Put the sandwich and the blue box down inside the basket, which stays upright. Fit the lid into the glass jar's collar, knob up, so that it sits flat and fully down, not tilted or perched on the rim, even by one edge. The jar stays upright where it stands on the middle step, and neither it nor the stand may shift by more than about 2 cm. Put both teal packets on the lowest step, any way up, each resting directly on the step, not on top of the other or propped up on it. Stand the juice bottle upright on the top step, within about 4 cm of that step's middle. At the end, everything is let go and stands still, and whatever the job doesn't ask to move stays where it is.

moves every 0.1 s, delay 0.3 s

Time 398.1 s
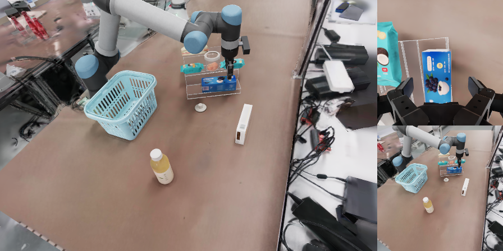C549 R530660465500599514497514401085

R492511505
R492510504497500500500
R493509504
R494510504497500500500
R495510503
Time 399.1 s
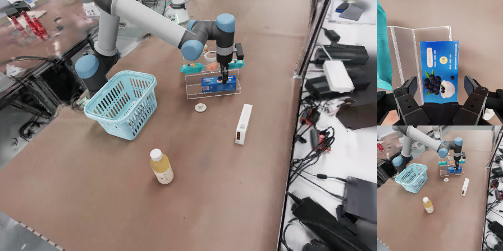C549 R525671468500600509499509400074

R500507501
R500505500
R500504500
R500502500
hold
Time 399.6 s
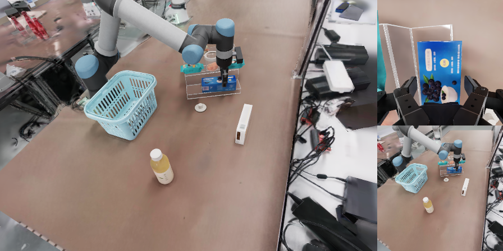C549 R525675468500600509499509400074

R500500499499500500482
R500500499499500500482
R500500499500500500465
R500499500500500500480
R500499500500500500481
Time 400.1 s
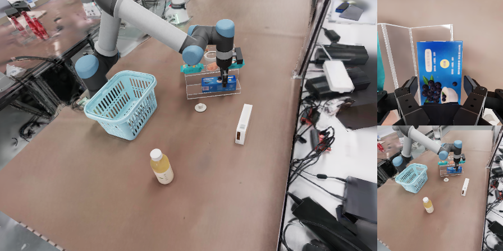C549 R525676468500600509499509400065

R499496500500500500483
R499481496500500500483
R499465493500500500483
R496458491500498499490
R493460491500496499490
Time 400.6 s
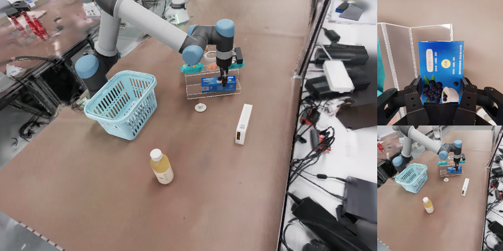C549 R525675468499600509499509400053

R494474494500497499490
R498485497
R501495499
R501495499
R501495499
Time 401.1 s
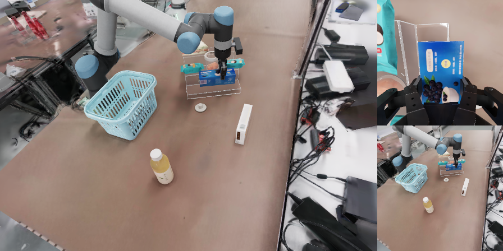C549 R523662466499600509502509400053

R501495499
R501496499
R501498499
hold
hold
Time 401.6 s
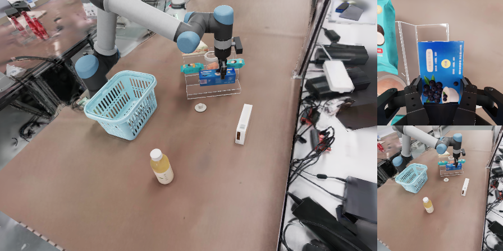C549 R523661466499600509502509400053

hold
R498498498
R495495494499498500490
R488490487499496500490
R481485481499494500490
R474481475500493500490
R467477471499491500490
R461475468499489500490
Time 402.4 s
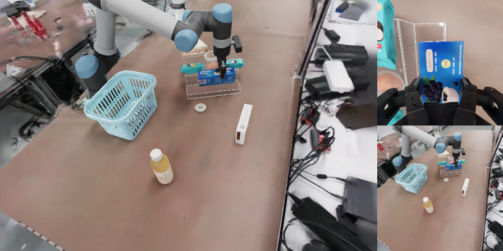C549 R520658462500600508506508400052

R454473466499487500490
R448472466499486500490
R442472466499485500490
R438472468499485500490
R434474471499484500490
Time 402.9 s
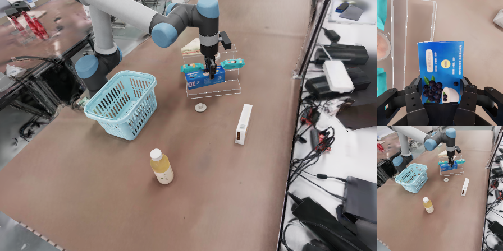C549 R503645447499600507523507403053

R431476475499483500490
R428479480499482501490
R428481484500482501490
R428485489500482501490
R429489494500482501490
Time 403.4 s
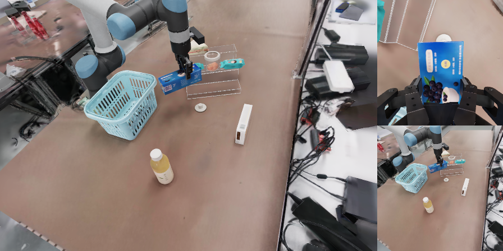C549 R474633434499600505547505412052

R431493499500482502490
R434496503500483502490
R438499506501483501490
R442503509501484501490
R447505512501484501490
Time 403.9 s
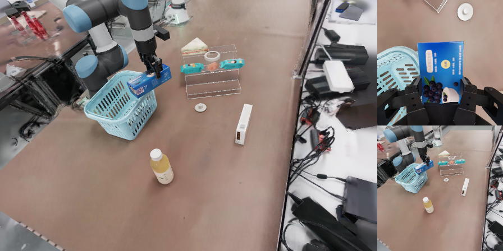C549 R443627430496600503570505428052

R452508513501486502490
R458509514501487501490
R464510513502488502490
R470510513501489501490
R475510511501491501490
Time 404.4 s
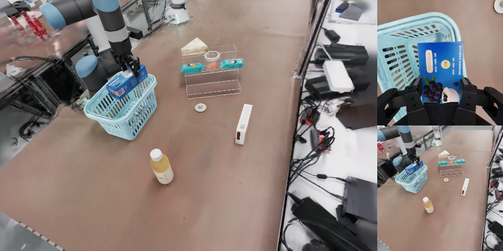C549 R420628434494600503584507447052

R480509510501493501490
R485507508502495501490
R491506505501496501490
R496504503
R499503501
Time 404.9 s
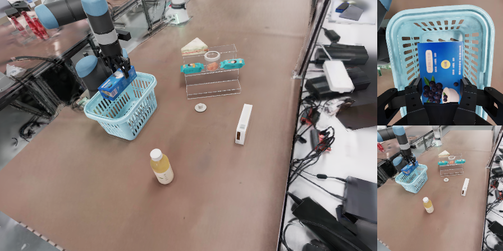C549 R410631438493600503590508458052

R500502501
R500502501
R500502501
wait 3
R501507498
R503524494
R505546490
R505565490
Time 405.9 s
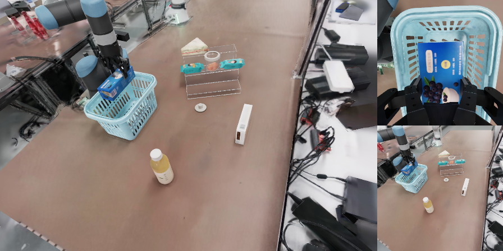C549 R408632439492600503591509460052

R503575494
R499577501
R496570508
R494556511
R495536509
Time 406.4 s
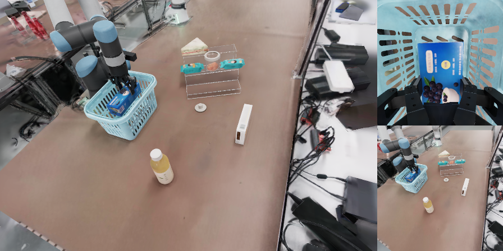C549 R410660436492600503591509460052

R498516504
R500504501
hold
hold
hold
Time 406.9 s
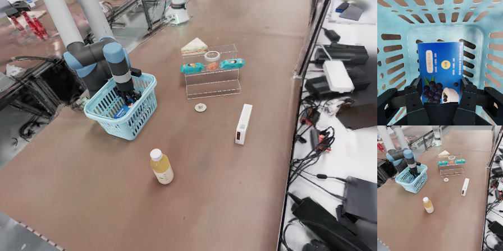C549 R408675440492600503591509460052

R500505499
R500511499
R500514500
R500513500
R500509500
R500508500
R500505500
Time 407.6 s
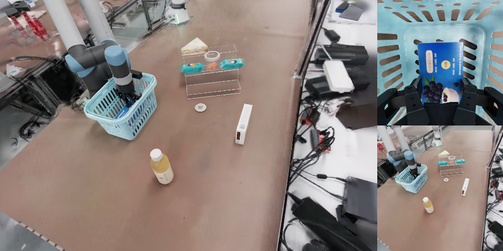C549 R408679439492600503591509460052

R499504501
hold
R500501500
R500500499500500500526
R500500500500500500526
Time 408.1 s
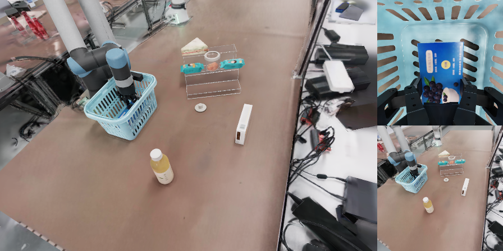C549 R408681440492600503591509460052

R500500500500500500526
R500500500500500500517
hold
hold
hold
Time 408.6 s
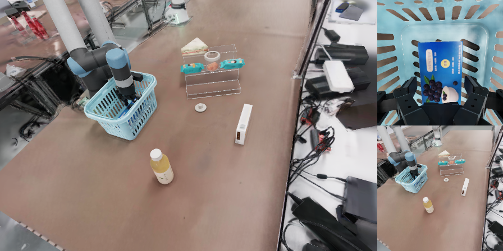C549 R408681440492600503591509460078

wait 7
R500488500
R500475500
R501457499
R501449499
R501443499500500500507
R500444499500500500507
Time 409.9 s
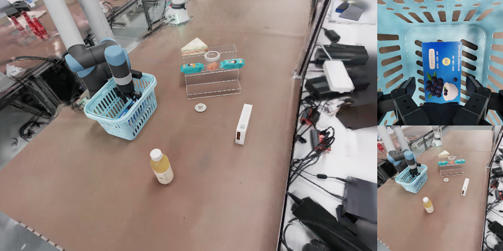C549 R408674440492600504591509461079

R501454499499500499506
R501464499
R501481499
R500491499
hold
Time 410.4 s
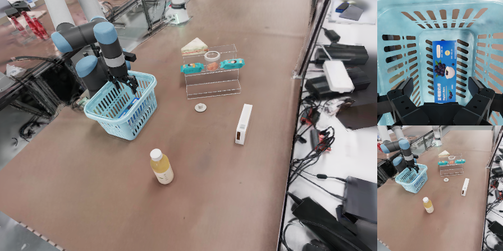C549 R408653440492600504591509461085

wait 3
R502499499
R505498499500502500500
R510495500500503500500
R516492500499505500500
R522490501499505500500
R527489502498507500500
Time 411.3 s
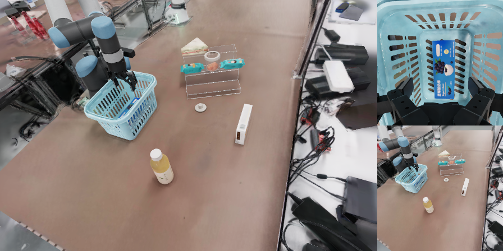C549 R409650439492600504591509459085

R532487504498508500500
R537486506498509499500
R542486509498509499500
R546486512498510499500
R550486517498511499500
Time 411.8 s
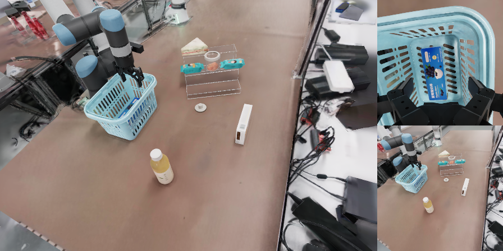C549 R421645441492600502586507449085

R552487522498512498500
R555489528498512498500
R556490533498512498500
R557492539499512499500
R556494545499513498500
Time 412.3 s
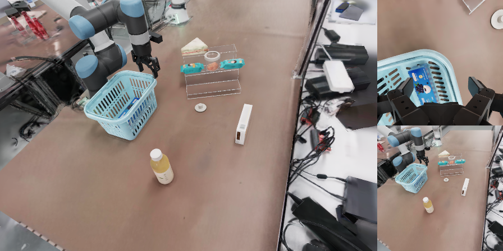C549 R442639450495600500576504435085

R554496550499513498500
R550497554499512498500
R547499558500511498500
R542501560500511498500
R538502560500511498500
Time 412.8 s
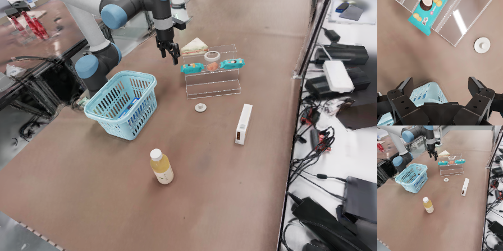C549 R466636470497600499562501421085

R532503559500510499500
R528504557501509499500
R522505553501507499500
R518504546501506499500
R513504538500505500500
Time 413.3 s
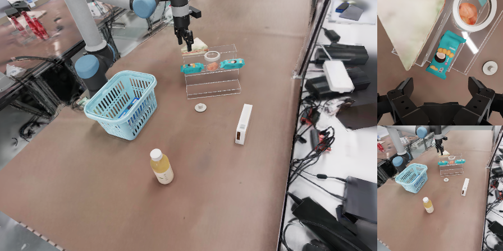C549 R481637494499600499550500413085

R509503529500504500500
R506503519
R503501509
R502501503
hold
